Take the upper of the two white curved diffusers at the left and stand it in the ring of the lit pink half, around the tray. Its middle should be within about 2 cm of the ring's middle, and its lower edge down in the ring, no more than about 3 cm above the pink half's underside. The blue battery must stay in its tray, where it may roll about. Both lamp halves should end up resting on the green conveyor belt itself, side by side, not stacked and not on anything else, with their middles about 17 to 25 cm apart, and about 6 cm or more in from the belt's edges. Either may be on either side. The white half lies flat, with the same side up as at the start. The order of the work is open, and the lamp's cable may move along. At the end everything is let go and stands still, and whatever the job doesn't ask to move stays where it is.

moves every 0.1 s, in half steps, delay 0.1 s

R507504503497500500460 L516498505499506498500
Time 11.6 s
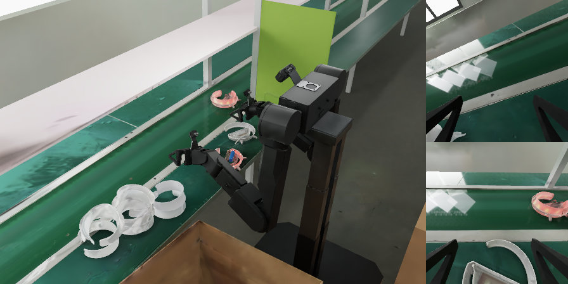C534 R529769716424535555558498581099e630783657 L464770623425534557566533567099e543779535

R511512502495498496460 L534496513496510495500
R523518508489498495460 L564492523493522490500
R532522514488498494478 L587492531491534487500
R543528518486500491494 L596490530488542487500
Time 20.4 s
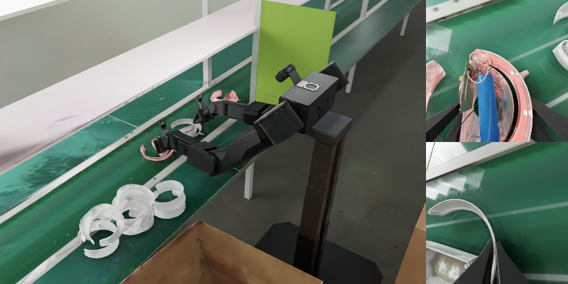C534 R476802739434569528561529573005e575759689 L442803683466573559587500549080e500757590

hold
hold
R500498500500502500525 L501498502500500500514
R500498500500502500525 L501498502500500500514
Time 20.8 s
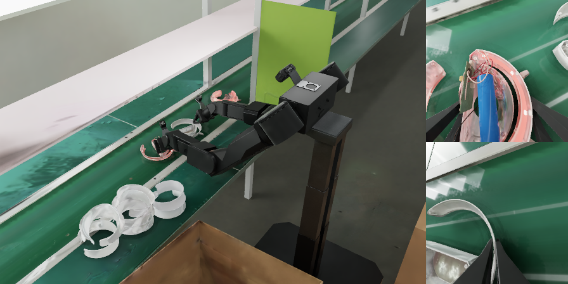C534 R476802739434570528561529573007e575759689 L442803683466573559587500549080e500757590

R497498500501500502520 L501498502501500502513
hold
L498502497
R502500503 L499504496
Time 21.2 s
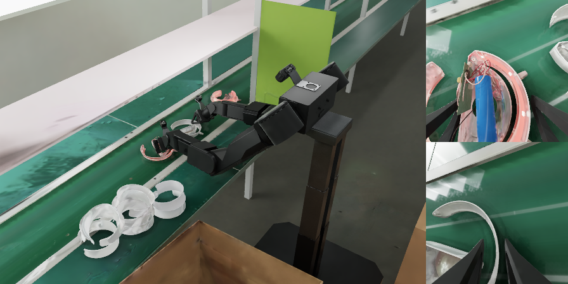C534 R475802739433569528561529573028e575759689 L442803684466573559587500549092e500757590

L499504496
R507486503500500500515 L501486492500500500508
R511472502500500500515 L502470486499500498508
R523444501502502503509 L509436471503498500505
R531428495 L510424449
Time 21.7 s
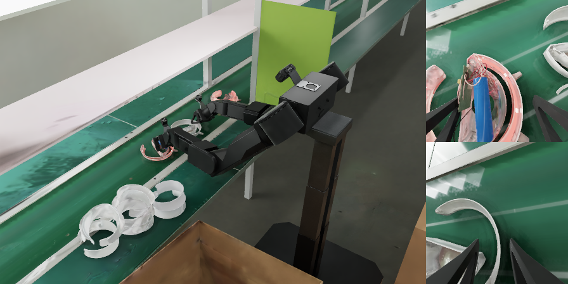C534 R476800738435571526562530573041e577761688 L444799684468575558588501547098e501758588

R550416484505500506500 L511418413510492503500
R568412481506500505500 L513416392509486506500
R573418484509502506500 L520420374509482506500
R568428488507504507500 L526424372509482506500
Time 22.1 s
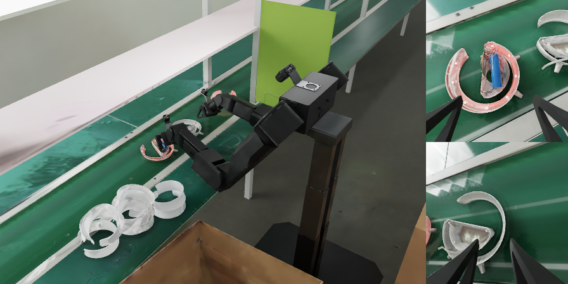C534 R486788732435572524561530573042e584767683 L449786667464575556585501553099e507767575

R551442492507502507500 L528428368509482506460
R539456496506502505500 L527436364509482506460
R528478504 L530450357507480507460
R516488508 L531460356506478505475
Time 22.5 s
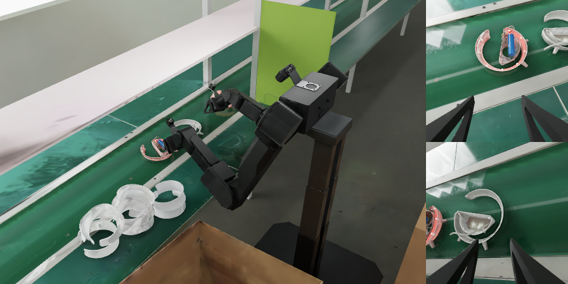C534 R493779728433570526560531574042e590771680 L455776642457573553578501563057e517774557

R511498509 L536470355505478504492
R511498509 L533474355506480505500e561498379
R513498508 L534482352504482505500e564486370
R511498509 L533490348497482507500
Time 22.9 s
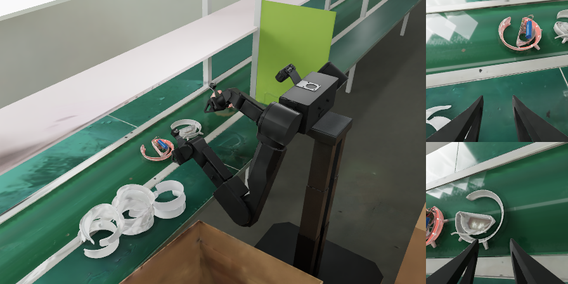C534 R494778728433569526560531574042e590772680 L463772616449571549569499573040e530776538

R510500507 L532488370501484504500
R506500505 L531490389502488503500
L516488417502492503500e542466422
L511490433500492503500e527468436
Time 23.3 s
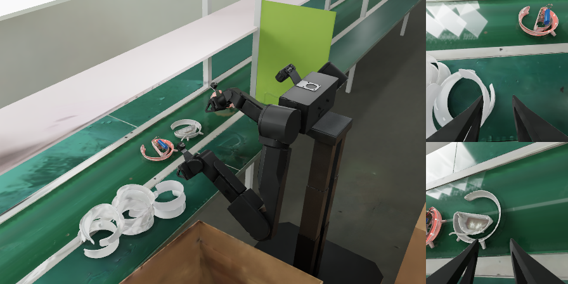C534 R495778729433569527561530573042e591772680 L469772593444570545562499579040e543773519

L503490463
L501492484
L498492494
L498494494
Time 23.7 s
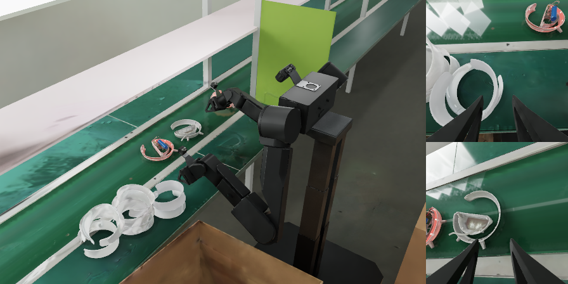C534 R495778729433569527561530573042e591772680 L470772587443570543560500580040e546769512

L498494494
L498494494
L498494494
L498496494
L499500496
hold
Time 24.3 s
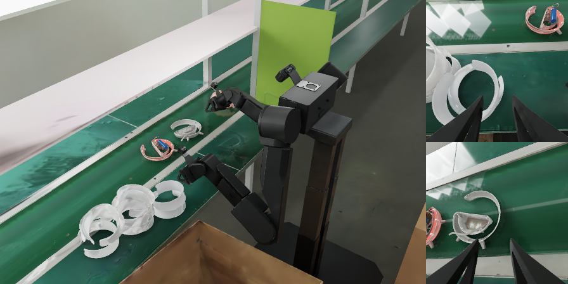C534 R495778729433569527561530573042e591772680 L470771587442569543560500580040e546769512

hold
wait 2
L491512504496502495500
L483526510493502490500
L470544520491502487500
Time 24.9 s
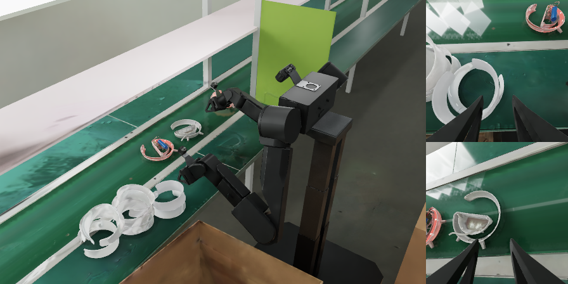C534 R495778729433569527561530573042e591772680 L470772586443571542560500580040e545769512

L461556531491502484500
L465558530495502489500
L469552525e468500513
L481542519e477498506
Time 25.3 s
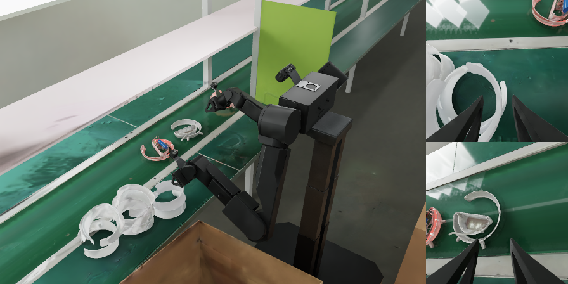C534 R495778729433569527561530573042e591772680 L463780590449575541560498580040e538770516

L486532515495502496500
L488514511
L494508509
L497504507
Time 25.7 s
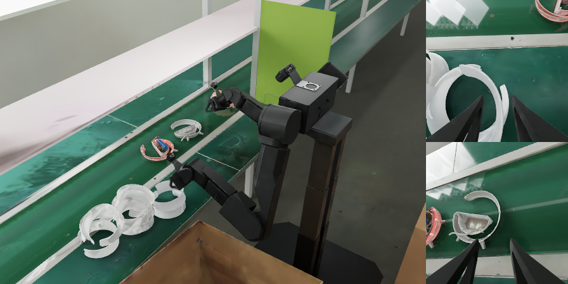C534 R495778729433569527561530573042e591772680 L461784592450577540561498579040e536770516

L497504507
L499502506498500501460
L500502503498500501460
L502502503502500499475
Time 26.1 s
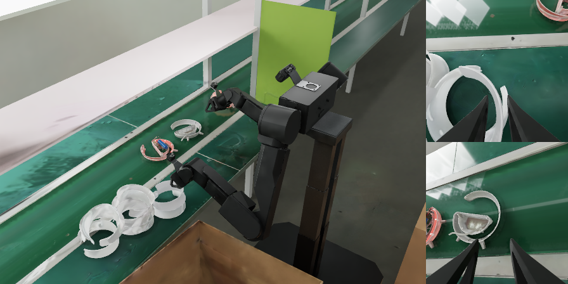C534 R495778729433569527561530573042e591772680 L461785592449577539561500579017e535770517

L501502502502500499493
L501502502500500500494
L500502500500500500494
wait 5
L500482503
L501462504
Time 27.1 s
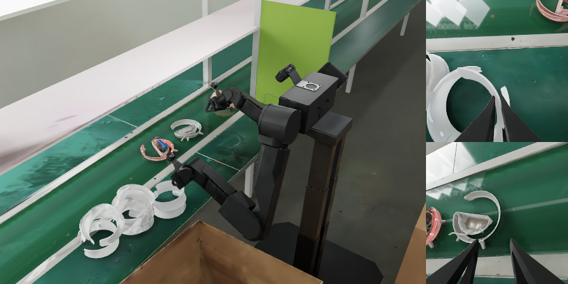C534 R495778729433569527561530573042e591772680 L461785592450577539561500580007e535770517

L493436532
L489418557504504505494
L479430607507514510494e417496563
L477458635508522511494e415494577
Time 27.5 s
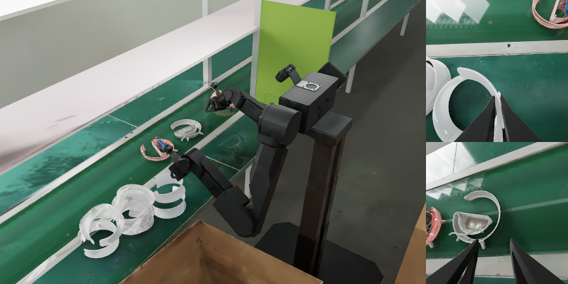C534 R495778729433569527561530573042e591772680 L459776599451578539561499579007e527770523

L479488648503530508494
L476504644502530506494
L476506648504532505494
L475506646502534503494
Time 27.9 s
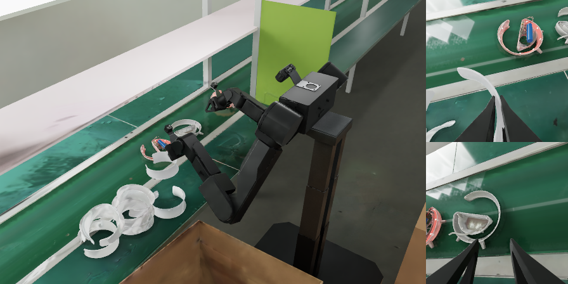C534 R495778729433569527561530573042e591772680 L454772628455573552576502565007e511768540

L472504646502532503494
L472504646502532503494
L476508648502532503494
L474510645501528502494
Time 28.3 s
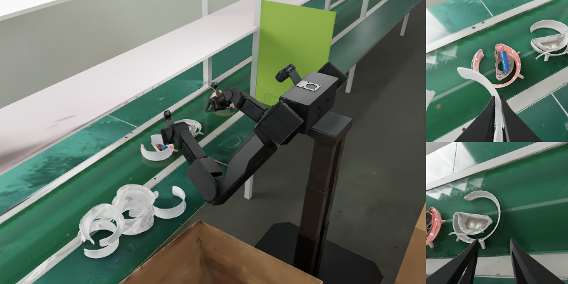C534 R495778729433569527561530573042e591772680 L449771657465569564590505544006e499762559

L476516631498520501494
L479520617497514500494
L495540578496508498494
L501554546
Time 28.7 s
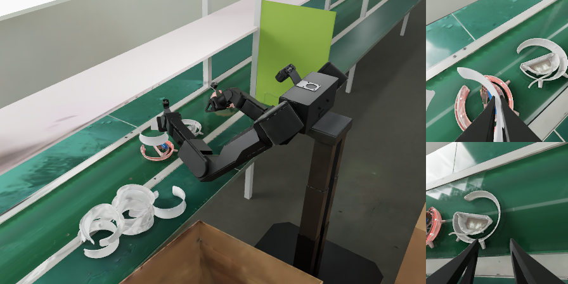C534 R495778729433569527561530573042e591772680 L445772683473566570595506531006e491752578

L511560519
L516562505
L515534504
L514520502
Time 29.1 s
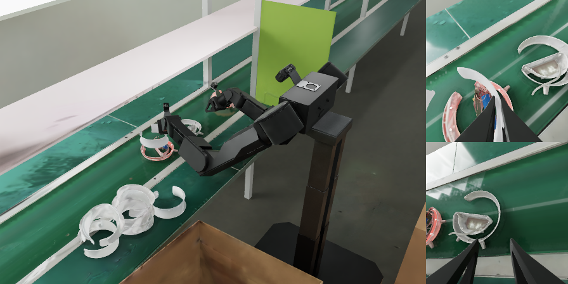C534 R495778729433569527561530573042e591772680 L444781687473567569595506531006e491751583

L511506505
L511502505
L511502505
L510502503
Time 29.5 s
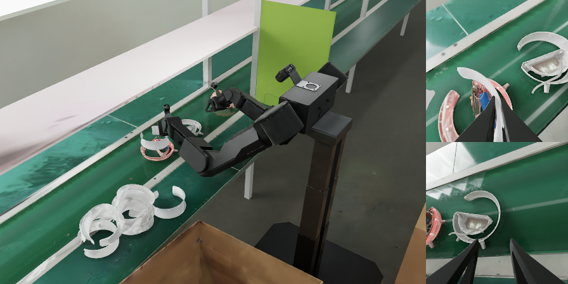C534 R495778729433569527561530573042e591772680 L445782687474568568595506531006e492751584

L506502501
hold
hold
hold
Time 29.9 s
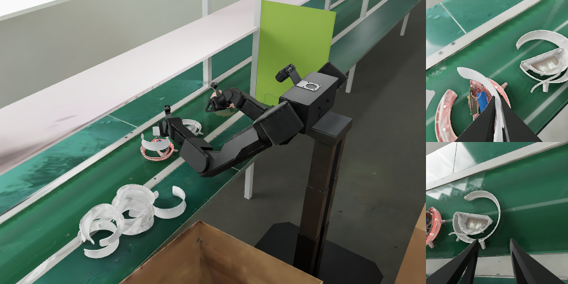C534 R495778729433569527561530573042e591772680 L446783687474569568595506530006e492752584

L504504502
L507508503
L510514503500500497495
L510516503499498496495
L507516503
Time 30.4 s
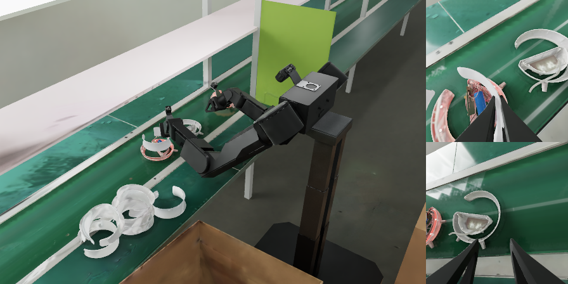C534 R495778729433569527561530573042e591772680 L447784687474568568595505530006e493752584

L508516501499498496495
L503514498
L500518497
L498520497
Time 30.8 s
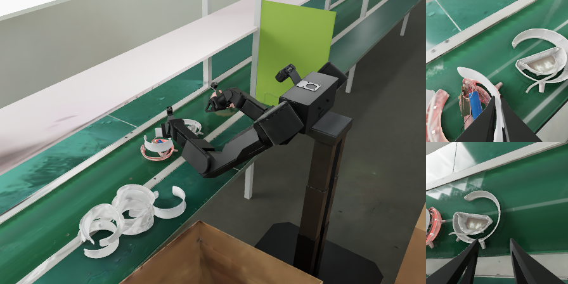C534 R495778729433569527561530573042e591772680 L449786688475568569595504531006e494753584

L498522497
L500524497
L500526497
L502526496
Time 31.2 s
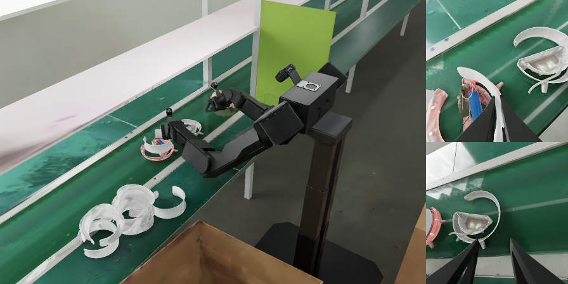C534 R495778729433569527561530573042e591772680 L448788688474568569595504531006e494753584

L499528496
L499528496
L500526497
L502524499
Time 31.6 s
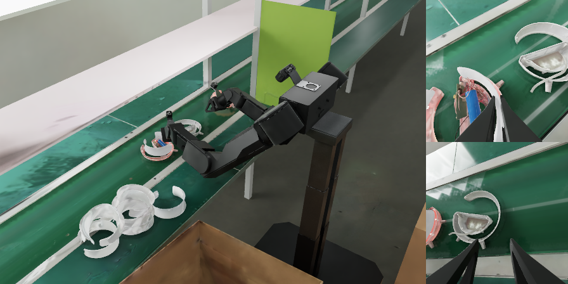C534 R495778729433569527561530573042e591772680 L448791688474568569595504532006e494754585

L500524497
L499520496
L499520496
L500520497
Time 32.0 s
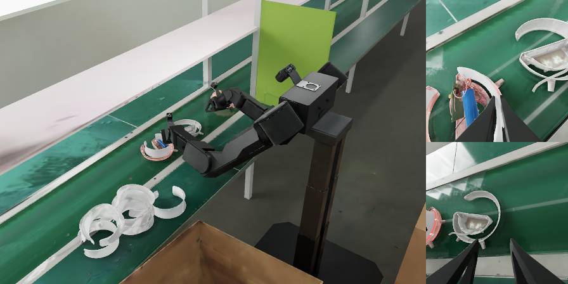C534 R495778729433569527561530573042e591772680 L448794688474568569595504532006e495754585

L500524497
L500524497
L500526497
L503522498
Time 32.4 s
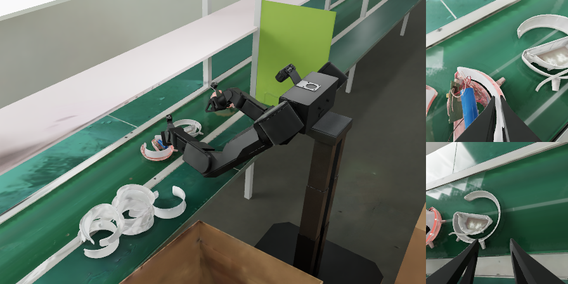C534 R495778729433569527561530573042e591772680 L448797688474568569595504532006e495754586

L503514500
L503508500
L500500500500500500495
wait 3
L499504498500500500514
L499502498500500500511
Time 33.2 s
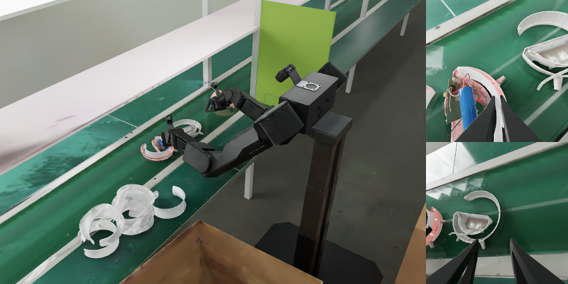C534 R495778729433569527561530573042e591772680 L448798688474568569595504532007e495754586

L502502499499500498509
hold
hold
hold
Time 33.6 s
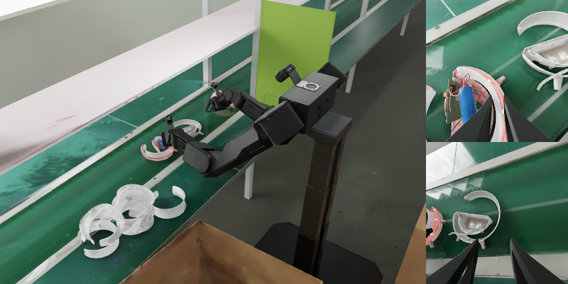C534 R495778729433569527561530573042e591772680 L448798688474568569595504532016e495754586

L503482493
L504466485
L506430471504500502534
L498404450505498504534
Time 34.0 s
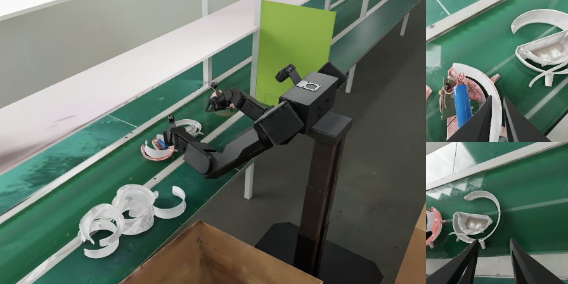C534 R495778729433569527561530573042e591772680 L451796687477571567595503530022e496755584

L490384438508496504521
L490384435508496504500
L495406452508498504500
L495432462508498504500
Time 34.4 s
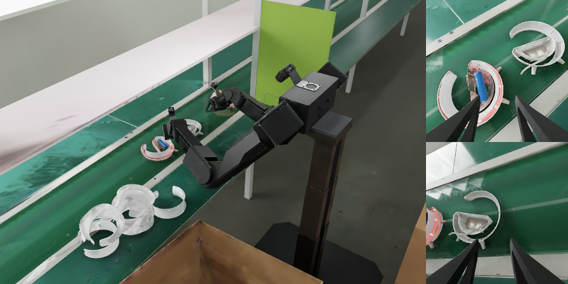C534 R495778729433569527561530573042e591772680 L453779676476570567595503530048e496758574

L492464476
L490484483
L488494487
L488494487
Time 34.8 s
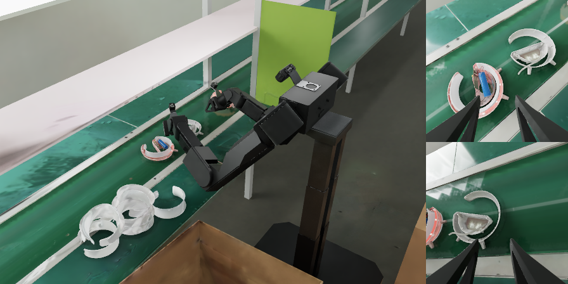C534 R495778729433569527561530573042e591772680 L453773674475568569595504530048e496758571

L489496491
L495496496
hold
hold
